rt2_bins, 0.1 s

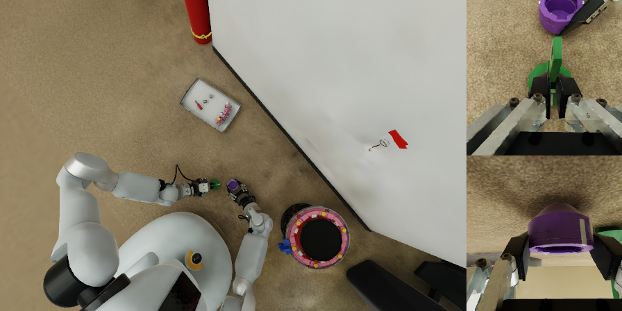R 328 110 24, 4 74 -67, -100 5 0, 58. L 252 167 40, 55 -36 -75, -55 -83 0, 10. Camera 382 164 1267, 4 5 -100, 76 -65 0

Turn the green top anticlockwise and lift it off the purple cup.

0 128 128 128 128 128 128 137 127 128 127 128 128 126 194
